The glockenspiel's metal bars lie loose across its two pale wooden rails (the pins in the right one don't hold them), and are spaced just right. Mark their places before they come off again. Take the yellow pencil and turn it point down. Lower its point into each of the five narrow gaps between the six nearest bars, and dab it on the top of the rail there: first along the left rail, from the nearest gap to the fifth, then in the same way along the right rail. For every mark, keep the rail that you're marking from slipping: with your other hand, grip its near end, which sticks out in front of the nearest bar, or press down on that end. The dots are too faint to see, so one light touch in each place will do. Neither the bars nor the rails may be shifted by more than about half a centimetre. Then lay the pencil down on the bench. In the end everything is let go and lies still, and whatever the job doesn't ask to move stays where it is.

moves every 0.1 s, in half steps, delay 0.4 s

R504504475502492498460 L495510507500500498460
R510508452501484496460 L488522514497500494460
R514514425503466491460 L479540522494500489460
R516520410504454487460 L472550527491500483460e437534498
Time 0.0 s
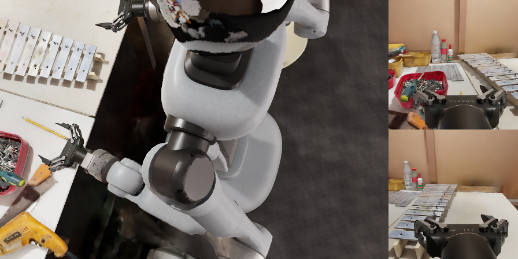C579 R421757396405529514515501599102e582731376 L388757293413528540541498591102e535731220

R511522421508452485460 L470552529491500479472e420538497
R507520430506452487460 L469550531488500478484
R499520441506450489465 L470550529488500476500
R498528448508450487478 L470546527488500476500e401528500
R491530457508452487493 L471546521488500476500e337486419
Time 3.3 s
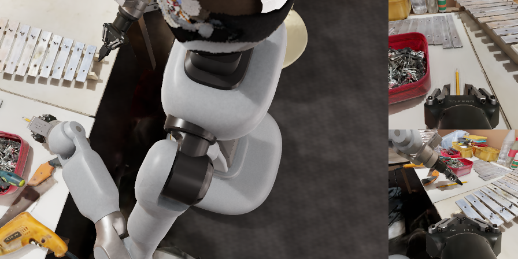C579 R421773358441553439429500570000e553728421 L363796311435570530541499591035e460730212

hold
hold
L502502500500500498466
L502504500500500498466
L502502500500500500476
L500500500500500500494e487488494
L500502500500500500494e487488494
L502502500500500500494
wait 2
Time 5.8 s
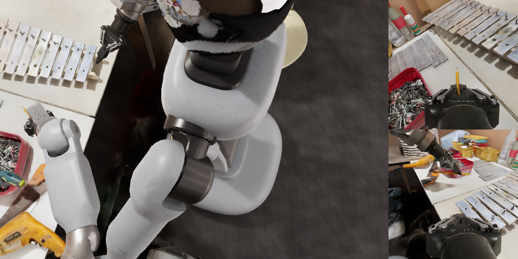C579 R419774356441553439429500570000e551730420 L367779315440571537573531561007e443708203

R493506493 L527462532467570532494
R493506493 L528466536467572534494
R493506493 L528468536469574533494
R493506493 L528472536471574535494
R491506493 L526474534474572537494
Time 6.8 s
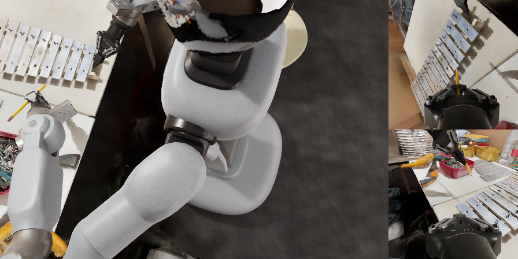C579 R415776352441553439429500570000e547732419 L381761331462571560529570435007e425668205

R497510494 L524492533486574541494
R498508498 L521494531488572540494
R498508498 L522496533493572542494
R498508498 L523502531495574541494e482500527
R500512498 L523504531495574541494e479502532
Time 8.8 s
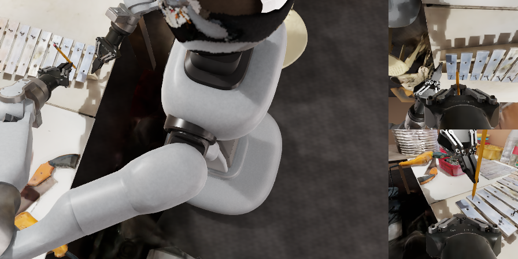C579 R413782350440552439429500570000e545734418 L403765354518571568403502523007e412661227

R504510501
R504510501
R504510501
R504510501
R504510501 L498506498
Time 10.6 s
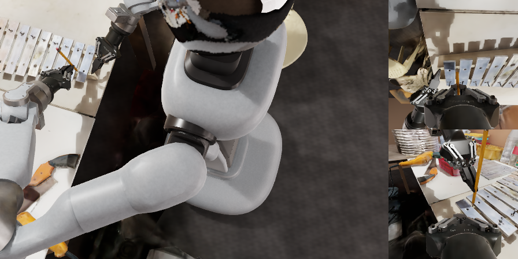C579 R413782350440552439429500570000e545734418 L403771354517571568403501524007e411664229

R504510501 L499508496
R504510501 L499508496
R504510501 L501506496
R504510501 L501506496
R504510501 L499508496
R504510501 L501508496
R504510501 L501506496
R504510501 L499500496
R504510501 L498494498
R504510501 L498488498
R505510503 L498480500
R505510503 L488474504
R504510501 L477474506
R504510501 L453482510
R504510501 L441490512
R505510503 L455500509
R505510503 L477508506
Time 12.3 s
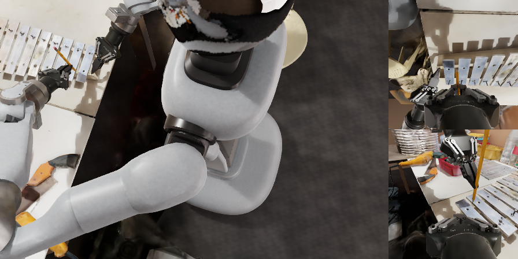C579 R413782350440552439429500570000e545734418 L401769353518572567403502524007e411663229

R504510501 L497510505
R504510501 L501510504
R504510501 L500512502
R504510501 L500514502
R505510503 L498508500
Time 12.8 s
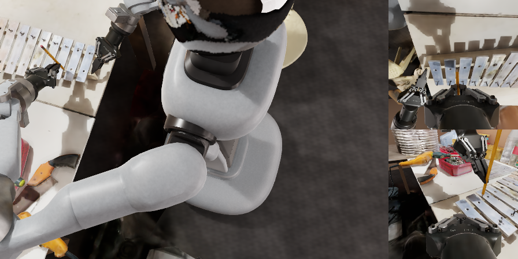C579 R413782350440552439429500570000e545734418 L392769354517572567403501523007e410664232

R505510503 L498506498
R504510501 L500500498
R504510501 L498494498e503504491
R504510501 L498488498e502500489
R505510503 L500480502
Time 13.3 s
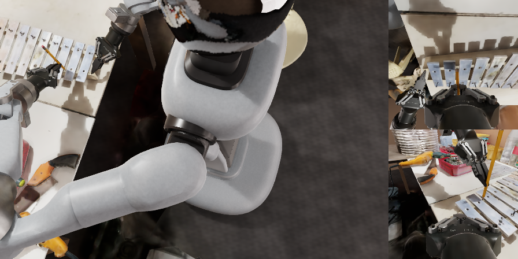C579 R413782350440552439429500570000e545734418 L392771355517571568403501524007e410665233

R505510503 L489474506
R504510501 L475470508
R504510501 L455482509
R504510501 L443490511
R505510503 L457500509
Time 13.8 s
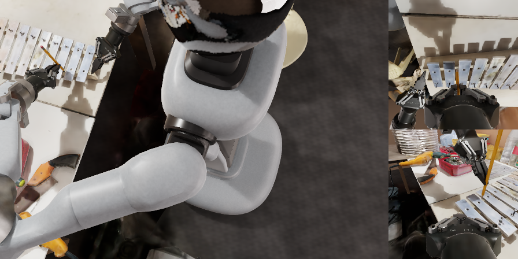C579 R413782350440552439429500570000e545734418 L392770354517572567403501524007e410665232

R505510503 L475506506
R504510501 L495510505
R504510501 L501510504
R504510501 L500512502
R505510503 L500512502
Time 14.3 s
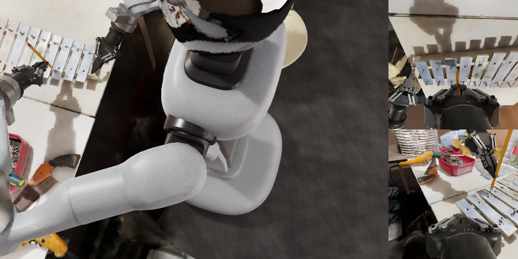C579 R413782350440552439429500570000e545734418 L382769356517572567403501523007e409666236

R505510503 L498508502
R504510501 L500506500
R504510501 L500500498
R504510501 L500494498
R505510503 L500488498
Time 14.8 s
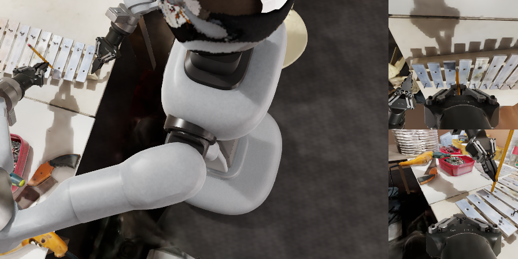C579 R413782350440552439429500570000e545734418 L382771356517571568403501524007e408667237

R505510503 L500480500
R504510501 L488474504
R504510501 L477472508
R504510501 L455482509
R505510503 L443488511
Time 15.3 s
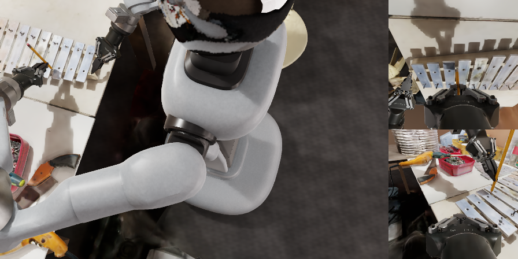C579 R413782350440552439429500570000e545734418 L382771356517572567403501523007e408667238

R505510503 L457500509
R504510501 L475506506
R504510501 L494510503
R505510503 L501510504e502516498
R505510503 L501510504
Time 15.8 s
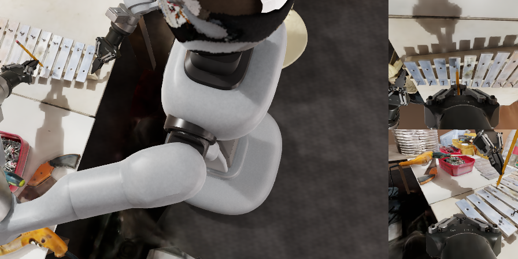C579 R413782350440552439429500570000e545734418 L374768357518572567403501524007e407667241

R504510501 L498510502
R504510501 L498508500
R504510501 L500506498
R505510503 L500500498
R505510503 L500494500
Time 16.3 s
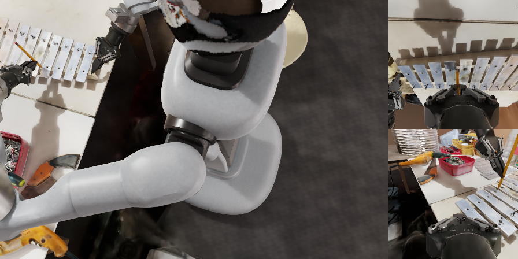C579 R413782350440552439429500570000e545734418 L372771357517571568403501524007e407670242

R504510501 L498486500
R504510501 L498480500
R504510501 L488474504
R505510503 L477474508
R505510503 L455480511
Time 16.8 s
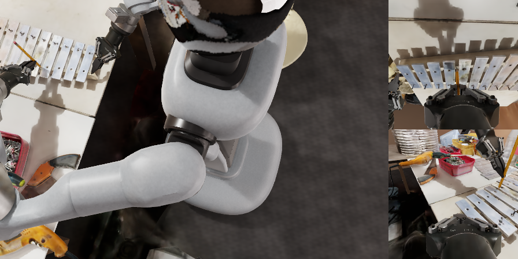C579 R413782350440552439429500570000e545734418 L372771357517572568403501523007e407670243

R504510501 L443488511
R504510501 L457500507
R504510501 L474506502
R505510503 L492508503
R505510503 L499510504
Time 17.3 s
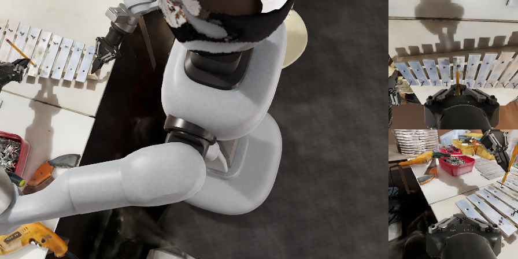C579 R413782350440552439429500570000e545734418 L367768358518572567403502524007e407670245

R504510501 L501512504
R504510501 L498512502
R505510503 L500506502
R505510503 L502506500
R504510501 L504506499
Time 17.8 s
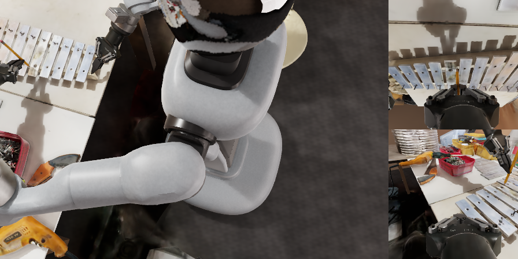C579 R413782350440552439429500570000e545734418 L362771358517572568403501524007e406673249

R504510501 L504506499
R505510503 L504506499
R505510503 L502506500
R504510501 L502506500
R504510501 L504506499
R504510501 L504506497
R505510503 L504506497
R505510503 L504506497
R504510501 L504506497
R504510501 L504506497
R504510501 L502500502
R505510503 L501496504
R502502502 L501490504
R500494500 L499482504
R501486506 L499474504
R502476512 L499466504
R505472532 L518460509
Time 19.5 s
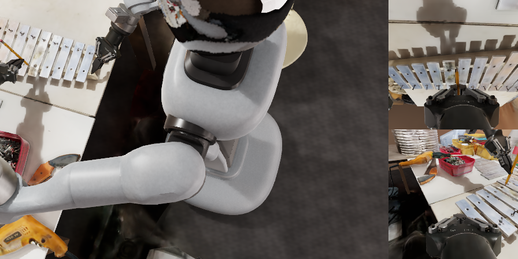C579 R413782350440552439429500570000e545734418 L362771359517571568403501523007e406673250

R510472547 L537454516
R514484559 L576458528
R514492559 L603466536
R510504547 L624476539
R505510534 L624482539
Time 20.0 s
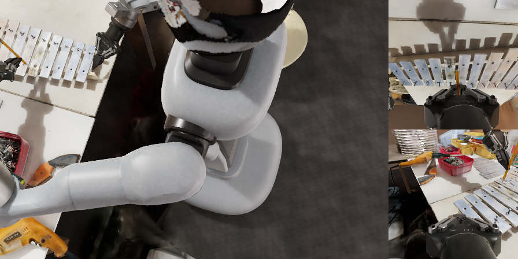C579 R414780355441553439429501570000e546732420 L363767359516572567403501523007e406670247

R502508514 L622488537
R499508504 L622492537e505508481
R498506498 L604494532e504514487
R497506496 L585498525
R497504496 L556500517
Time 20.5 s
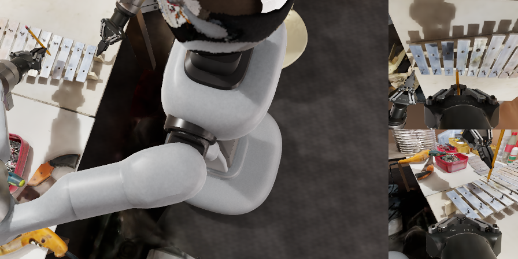C579 R417780366441553440429500570000e549727424 L386763365516572567402501522007e408665240

R498506498 L541498514
R500508500 L522496509
R500512502 L511492506
R502512502 L501492506
R503512504 L501490506
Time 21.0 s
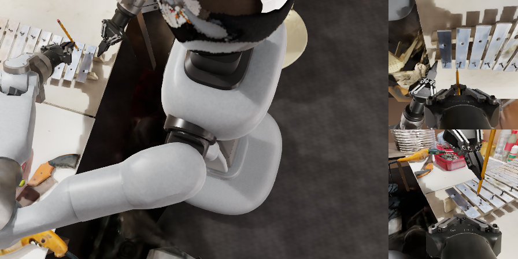C579 R417783366441553439429500570000e549727424 L405764371517572567403501523007e408667238

R503510504 L501490506
R503510504 L501492504
R505510503 L500496502
R505510503
R503510504
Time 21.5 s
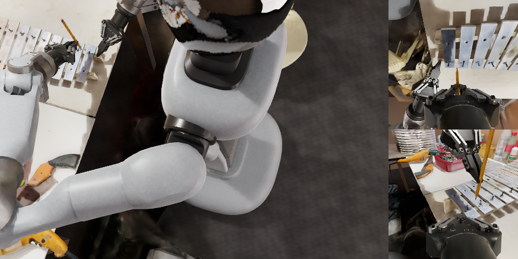C579 R416783366440552439428500570000e549728423 L407764371517572568403501523007e408668238

R503510504
R505510503
R505510503
R503510504
R503510504
R505510503
R505510503 L502508500
R503510504 L502518502
R503510504 L502528500
R505510503 L499532496
R505510503 L497530496
R503510504 L498528498
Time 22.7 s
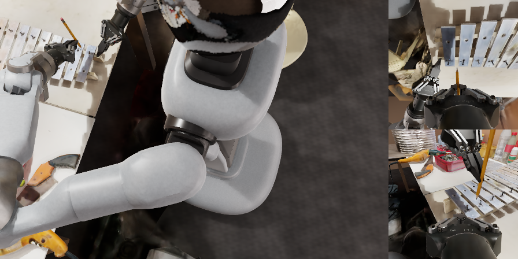C579 R416783366440552439428500570000e549728424 L407764372517571568403501524007e408668239

R503510504 L495524497
R505510503 L495522495
R505510503 L493516495
R503510504 L495510497
R503510504 L496500499
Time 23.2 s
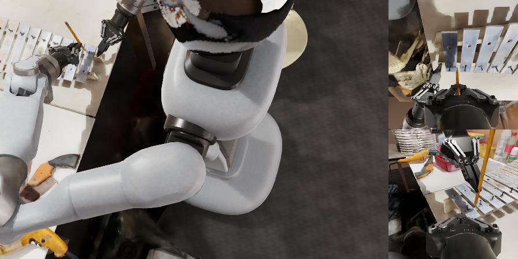C579 R416783366440552439428500570000e549728424 L408770372518571568403501524007e408671240

R505510503 L496494501
R505510503 L496484501
R505510503 L496476501
R503510504 L496472501
R503510504 L494470499
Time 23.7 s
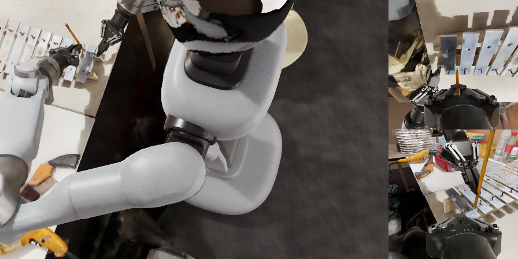C579 R416783366440552439428500570000e549728424 L407771372517571568403501524007e408671240

R505510503 L477476506
R505510503 L459486511
R503510504 L447502511e496512515
R503510504 L447512511e497518517
R505510503 L468528503
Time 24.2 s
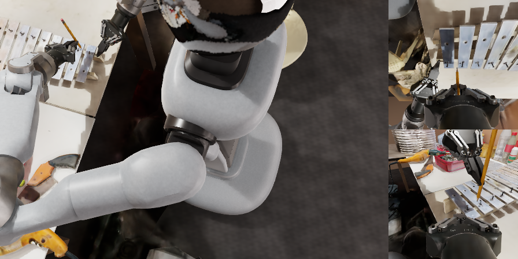C579 R416783366440552439428500570000e549728424 L406765372518571568403501524007e408669240

R505510503 L488532500
R503510504 L497532496
R503510504 L497528496
R505510503 L495524497
R505510503 L495524495
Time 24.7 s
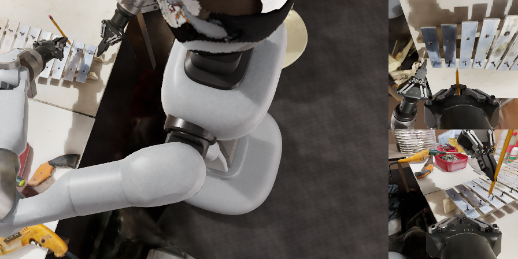C579 R416783366440552439428500570000e549728424 L398766375518571568403501524007e407671243

R503510504 L495516495
R503510504 L493510497
R505510503 L496500499
R505510503 L496494501
R503510504 L496484501
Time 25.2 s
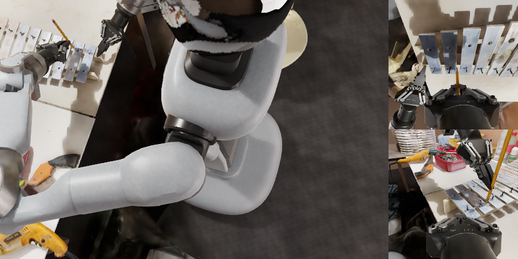C579 R416783366440552439428500570000e549728424 L398771375518571568403501524007e407673244

R503510504 L496476501
R505510503 L496472499
R505510503 L494470499
R503510504 L477476506
R503510504 L459484511
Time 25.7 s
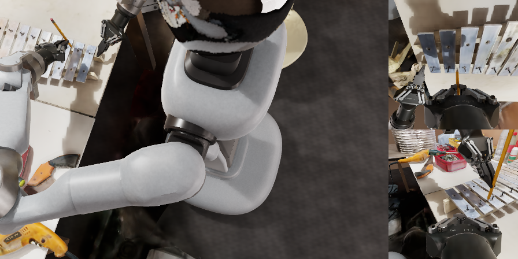C579 R416783366440552439428500570000e549728424 L397769375517571568403501524007e407672245

R505510503 L449502510
R505510503 L449514510
R503510504 L468528503
R503510504 L486534498
R505510503 L497532494
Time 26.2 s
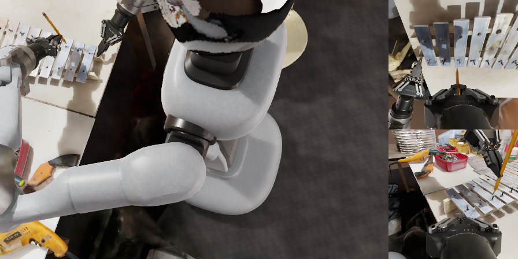C579 R416783366440552439428500570000e549728424 L393764376518571568403502524007e406670246

R505510503 L499528496
R503510504 L495524497
R503510504 L495524495
R505510503 L495516495
R505510503 L493510497
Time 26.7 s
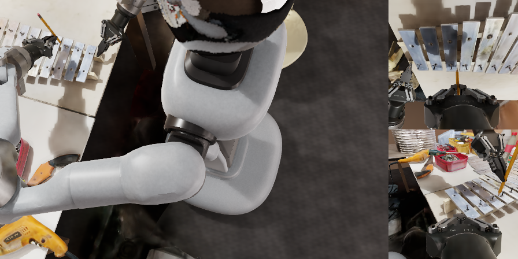C579 R416783366440552439428500570000e549728424 L388769378518571568403501524007e406673249

R503510504 L494500499
R503510504 L496494501
R505510503 L496484499
R505510503 L498476500
R503510504 L496472499
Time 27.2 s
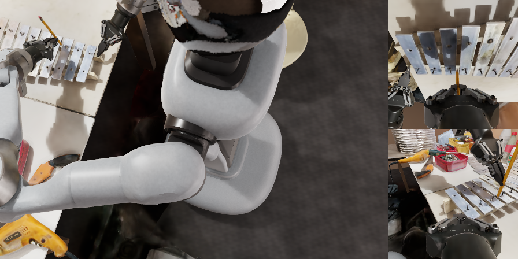C579 R416783366440552439428500570000e549728424 L388771377518571568403501524007e406674250

R503510504 L496468501
R505510503 L477476506
R505510503 L459486511e498506514
R503510504 L449504510e498516523
R503510504 L448516506
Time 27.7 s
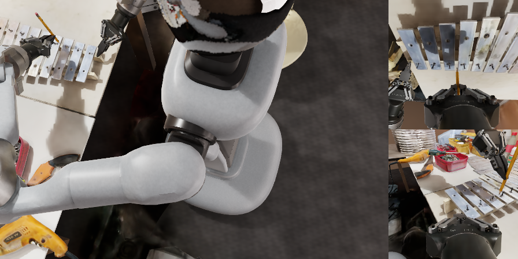C579 R416783366440552439428500570000e549728424 L387766378517571568403501524007e406672250

R505510503 L470528501
R505510503 L485532496
R503510504 L497534496
R503510504 L498530498
R505510503 L495524497
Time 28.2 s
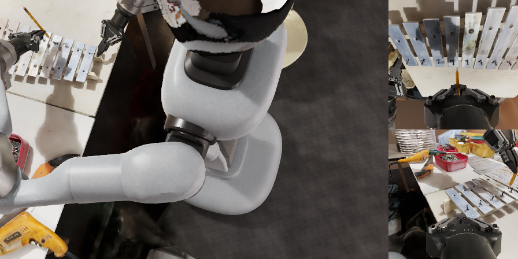C579 R416783366440552439428500570000e549728424 L379765380518571568403501524007e406673254

R505510503 L495522493
R505510503 L495516495
R503510504 L495510497
R503510504 L494500499
R505510503 L496494499
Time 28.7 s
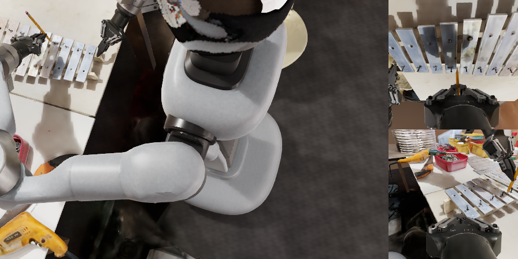C579 R416783366440552439428500570000e549728424 L378771380518571568403501524007e406676256

R505510503 L496484499
R503510504 L496478501
R503510504 L496472501
R505510503 L494468501
R505510503 L476474504
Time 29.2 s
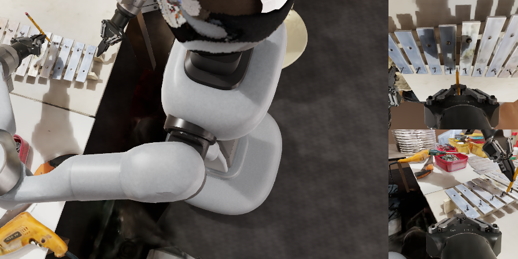C579 R416783366440552439428500570000e549728424 L378771380517571568403501524007e406676256

R503510504 L459486509
R505510503 L449504510
R505510503 L449516508
R503510504 L470528501
R503510504 L485532496
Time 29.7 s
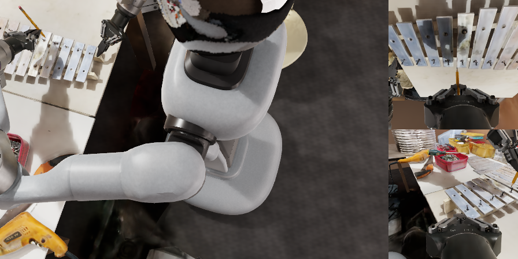C579 R416783366440552439428500570000e549728424 L375764381518571568403501525007e405673257

R505510503 L495532495
R505510503 L497528496
R505510503 L495524495
R503510504 L495524493
R503510504 L497518494
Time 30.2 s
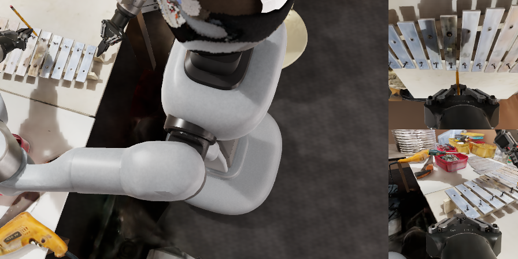C579 R416783366440552439428500570000e549728424 L369768383518571568403501524007e406677263

R505510503 L497510496
R505510503 L497506496
R505510503 L497506496
R503510504 L497506496
R503510504 L497506496
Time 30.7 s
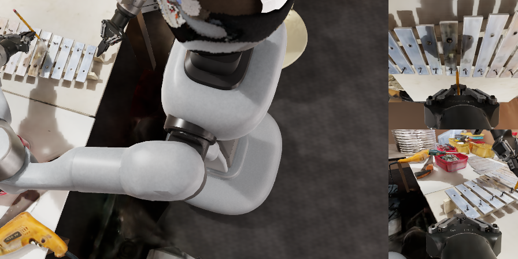C579 R416783366440552439428500570000e549728424 L369771383518571568403501524007e406679264

R505510503 L498504498
R505510503 L498504498
R505510503 L499504496
R503510504 L499504496e501508492
R503510504 L500504498
R505510503 L502504498
R505510503 L502504498
R505510503 L502504498
R503510504 L502504498
R503510504 L500500498
R505510503 L498496500
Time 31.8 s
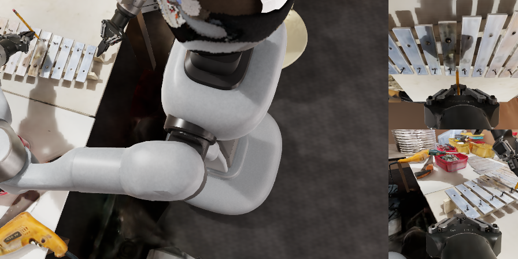C579 R416783366440552439428500570000e549728424 L368772383517571568403501524007e406680264

R505510503 L496488501
R505510503 L496482501
R502502502 L496474503
R500494498 L499466504
R500486500 L503454491499484484494
R502476502 L505444479495468468494
R507462507 L506450465491452455494
R512452512 L512460464489442447494
R522448523 L514474459491436445494
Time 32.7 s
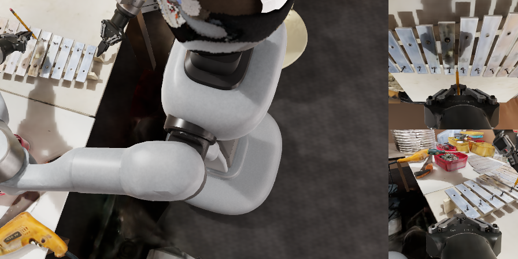C579 R417783366441553439429501570000e549727424 L367769381517572567402504521007e406678262

R529446532 L516480459491436445494
R534452537 L518484459493436444494
R537456541 L514484461496434448494e516498437
R534466535 L514488459496432450494e514484439
R529472528 L511492454494430450494
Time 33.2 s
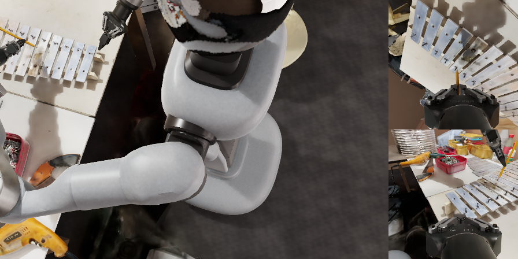C579 R420774370441553439429501570000e553722427 L367762369513573567417545468007e407677246

R519480515 L511496454498428450494
R512484510 L511498458501428453494
R507488503 L512500462503428455494
R502490500 L510498464505428455494
R499490496 L510502462507428456494
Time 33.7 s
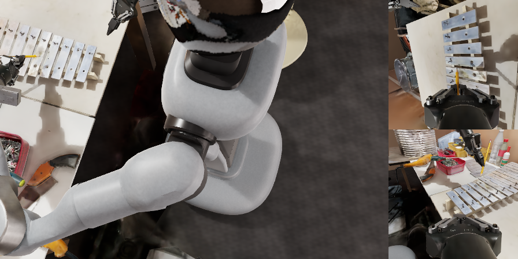C579 R429767379441553440429501570000e561711432 L367762357503572569481568429007e412679230

R497490496 L508502462509426458494
R497492496 L508506462512424460494e539538453
R498494498 L506506465514424461494e540544459
R498496498 L507510466518424463494
L502510465519424467494
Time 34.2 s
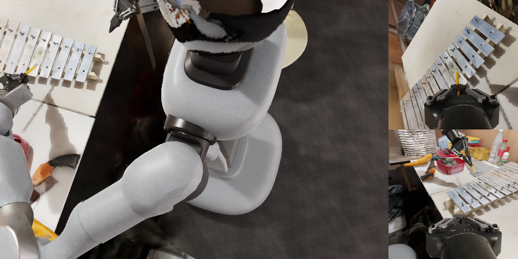C579 R430766380441553440429501570000e562709432 L368766344487573567557561445007e419682217

L504516463519424467494
L502516465521424468494
L502522463524422472494
L502526461524420472494
L504542463522428476494e532544497
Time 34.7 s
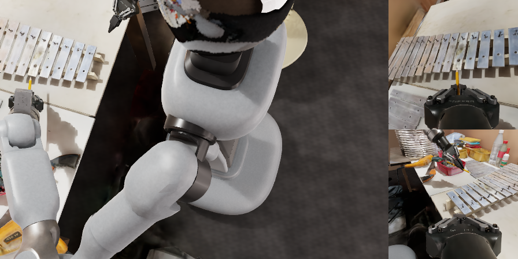C579 R430765380441553439429500570000e562709432 L368772332467573559593535508007e429693207

L498550464523436482494e524532500
L498560466513464490494
L498564476504490497494
L489546484
L492536489
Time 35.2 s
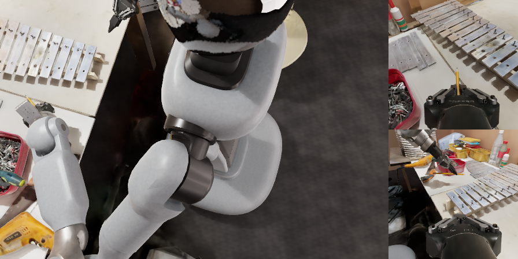C579 R430765380441553439429500570000e562709432 L369782322449573545569504572007e439706204

L491516497
L492508499e489492506
L492498501e488490504
L490494500
L489494498
